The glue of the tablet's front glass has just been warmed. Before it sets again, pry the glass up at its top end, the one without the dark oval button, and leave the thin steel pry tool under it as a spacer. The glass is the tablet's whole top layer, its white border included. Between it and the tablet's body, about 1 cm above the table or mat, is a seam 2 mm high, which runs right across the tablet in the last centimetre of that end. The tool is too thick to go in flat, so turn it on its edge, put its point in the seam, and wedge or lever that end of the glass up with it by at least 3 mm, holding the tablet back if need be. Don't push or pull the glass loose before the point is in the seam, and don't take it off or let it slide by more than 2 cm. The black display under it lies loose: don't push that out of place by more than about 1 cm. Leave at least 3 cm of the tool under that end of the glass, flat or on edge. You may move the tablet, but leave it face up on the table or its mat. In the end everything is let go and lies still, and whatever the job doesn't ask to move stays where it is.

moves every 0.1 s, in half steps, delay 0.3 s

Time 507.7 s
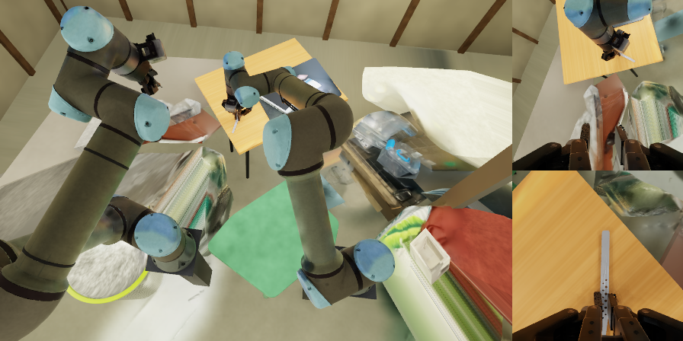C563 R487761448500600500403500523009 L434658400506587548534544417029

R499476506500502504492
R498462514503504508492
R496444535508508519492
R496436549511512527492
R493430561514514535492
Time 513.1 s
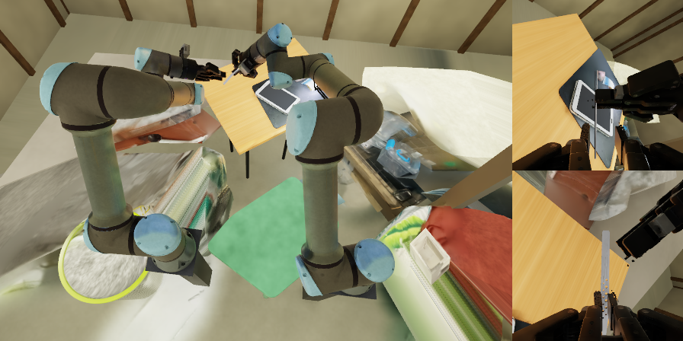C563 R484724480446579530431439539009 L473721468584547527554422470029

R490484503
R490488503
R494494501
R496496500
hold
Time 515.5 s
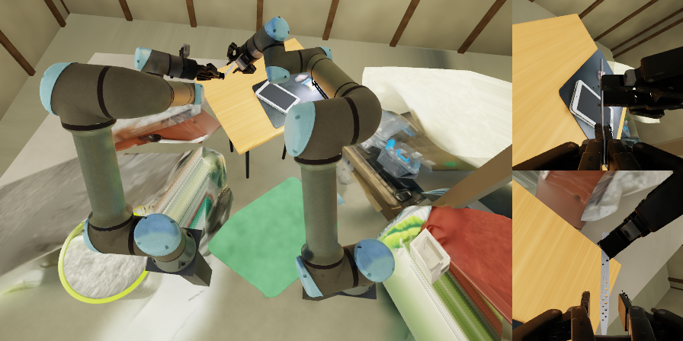C563 R481720481446579530431438538034 L473721468584547527554422470003

R528456485
R523466489
R511482495
R506490497
hold
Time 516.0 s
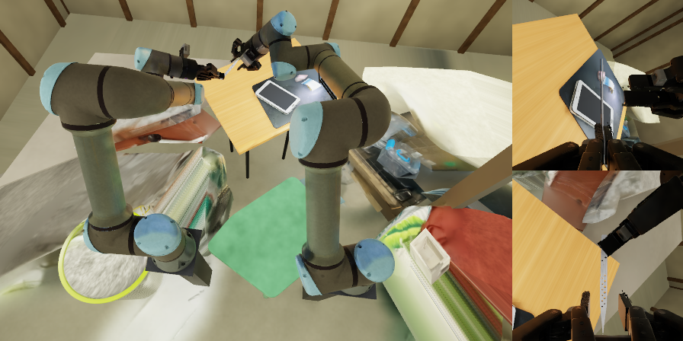C563 R486712478446579530431438538034 L473721468584547527554422470003

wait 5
R512512513498502498500
R537542542491504493500
R574584580482508484500
R609624604475510477500
R636648607471510473500
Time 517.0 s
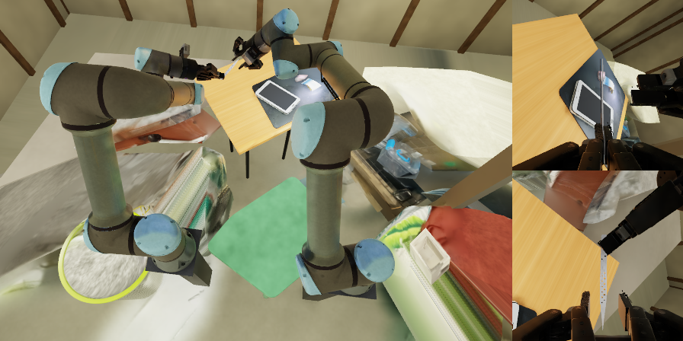C563 R488712479447579530431439539034 L473721468584547527554422470003

R648656593469508476500
R642648572469506478500
R618622546474504483500
R579582525480504488500
R537540510491502495500
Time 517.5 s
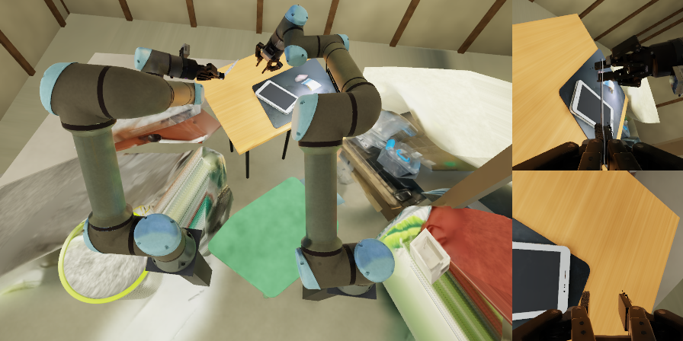C563 R514739500464592515425461554034 L473721468584547527554422470003

R510514503
R502506500
hold
hold
hold
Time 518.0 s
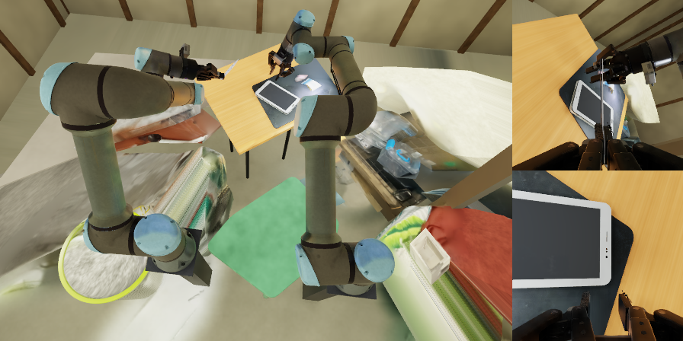C563 R527753504470595506424472559034 L473721468584547527554422470003

L504506498500500502497
L515526492505502511497
L528552485511504525497
L540576477518506536497
L543588473524508546497
L540594467528510551497
L532590462531512557497
L521582459531512557497
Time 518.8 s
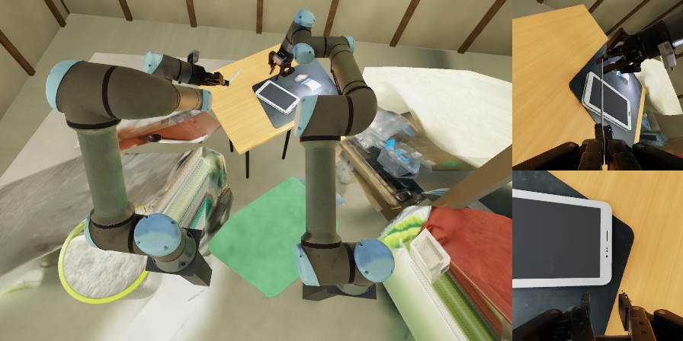C563 R528753504470595506424472559034 L478731466576559529565434463003

L513568460531514555497
L504552463530514549497
L498536468525512543497
L495522474520508534497
L496510484513506521497
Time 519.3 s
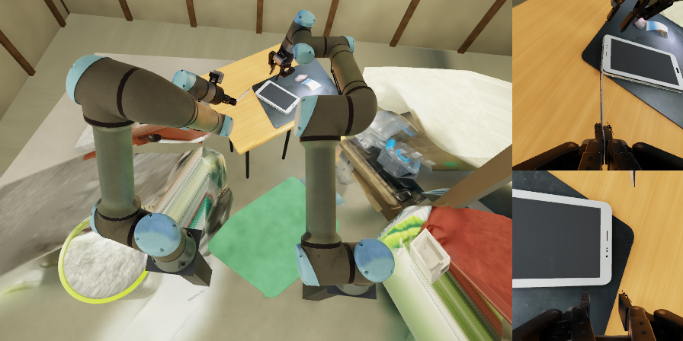C563 R528753504470595506424472559034 L484750457549578539580477445003

L497504494505504509497
hold
hold
hold
hold
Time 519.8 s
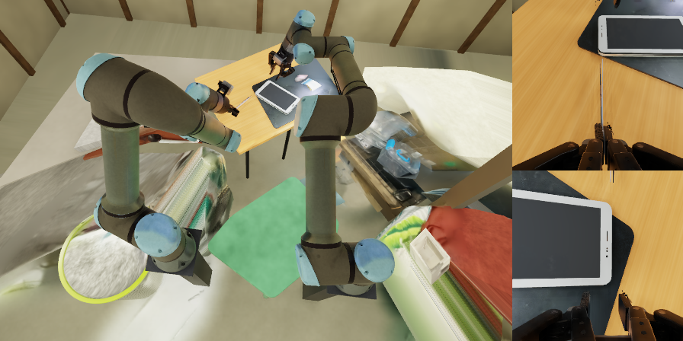C563 R528753504470595506424472559034 L484755453535582546579500439003

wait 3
R500504500500500500480 L502502502
R500506500500500500480 L504502503
R500510502500500500467 L505506505
R502510502500500500483 L505508505
R502514502498500500486 L505510505
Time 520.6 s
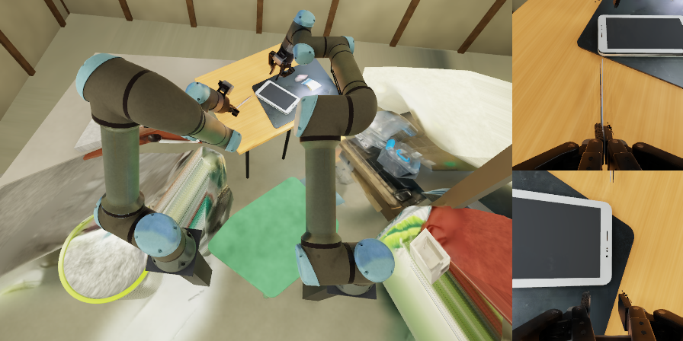C563 R528753504470595506424472558025 L484754453535582546579500439003

R502514500 L505506505
R500514500 L502508504
R500512500 L502506504
R500514500 L502508504
R500512500 L505506505
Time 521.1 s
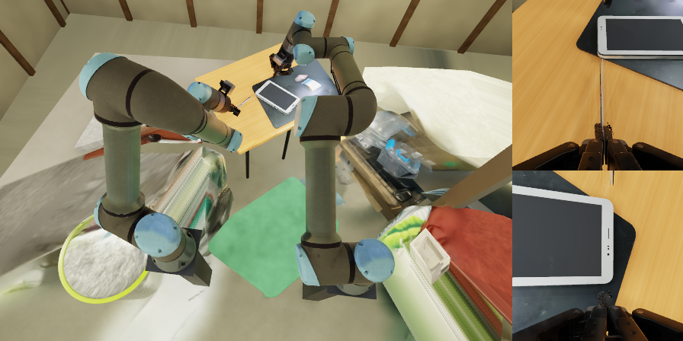C563 R528754505470595506424472559000 L485755455535581546579500439003

R498514498 L502508504
R498514498 L502506504
R498514498 L502506502
R498514498 L502504502
R498514498 L502504502
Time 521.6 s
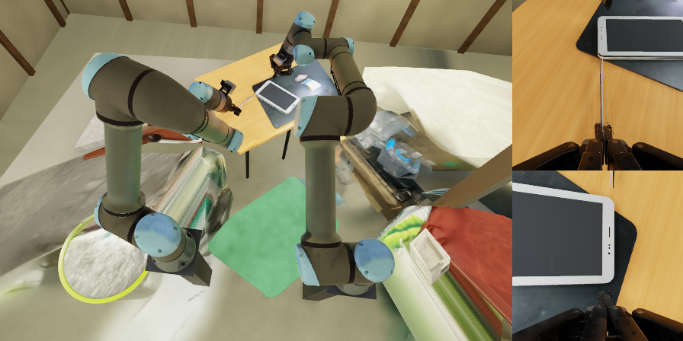C563 R528755505470595506424472559000 L486756456535581546579500439003

R498514498 L500504502
R498512498 L500504502
R500512498 L500506502
R500512498 L500506502
R498514498 L500504502
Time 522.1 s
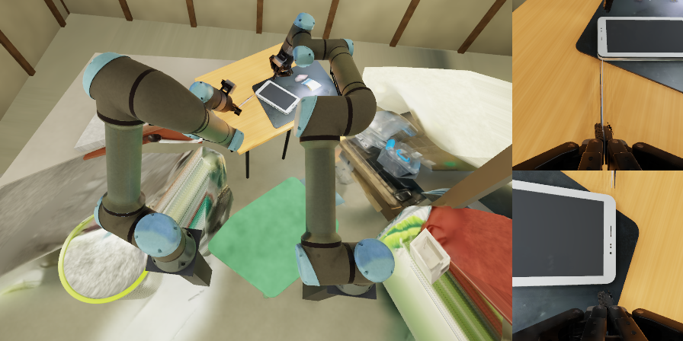C563 R528756505470595506424472559000 L486756456536581546579500439003

R498512498
R498510498
R498508498
R498506498
R498506500
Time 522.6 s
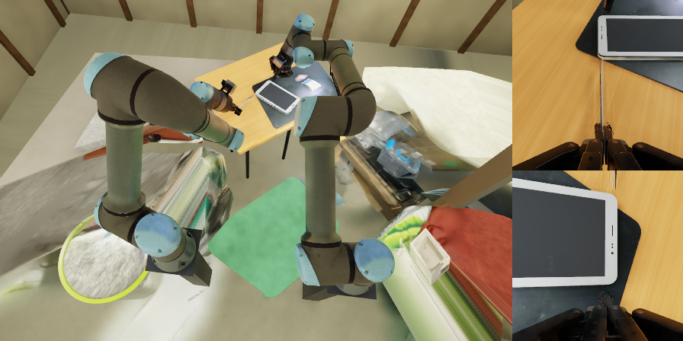C563 R528757505470595506424472559000 L486757456535582546579500439003

R500506500
hold
hold
hold
hold
L502500500
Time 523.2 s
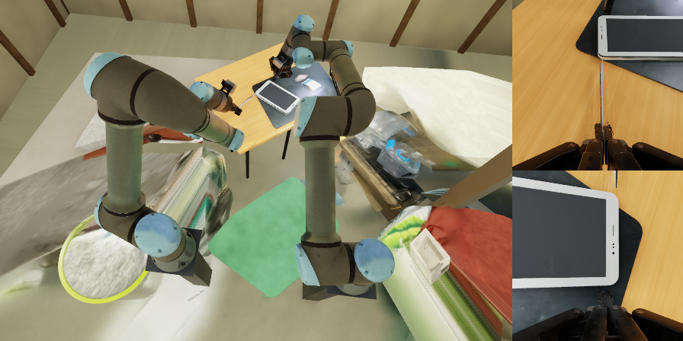C563 R528758505470595505424473559000 L486757456535582546579500439003

L502502502
L502502504
L502502504
L502500502
L504500502
L504500502
L504502503
L502502504
L502502504
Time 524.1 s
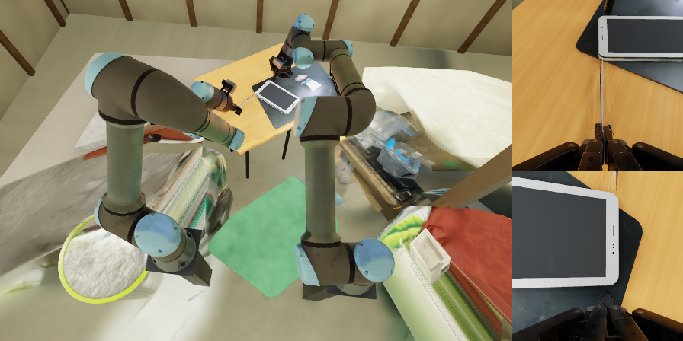C563 R528758505470595505424473559000 L487757457535582546579500439003

L502500504
L504502502
L504500503
L504502503
L502500504
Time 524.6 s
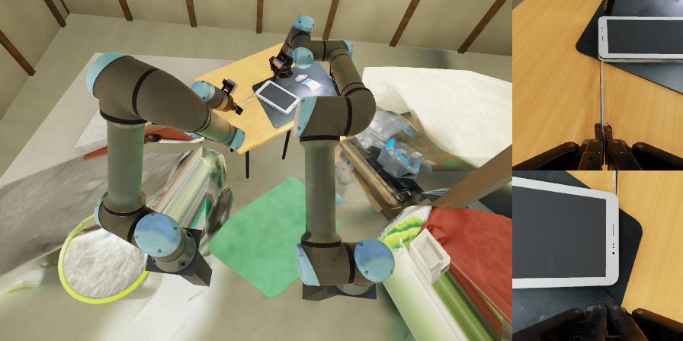C563 R528758505470595505424473559000 L487757458535582546579500439003

L502502502
L502500502
L504500503
L504500503
L504500503
hold
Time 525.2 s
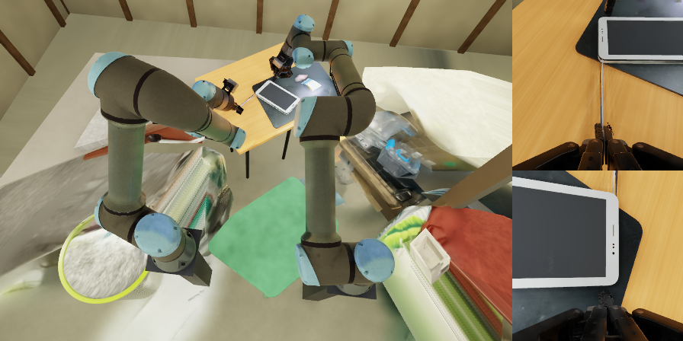C563 R528758505470595505424473559000 L488758459535582546579500439003

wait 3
R496500497 L502500502
R493500493 L502502504
R491500489 L505502505
R491494489 L505502505502500498497
R493492493 L507502507
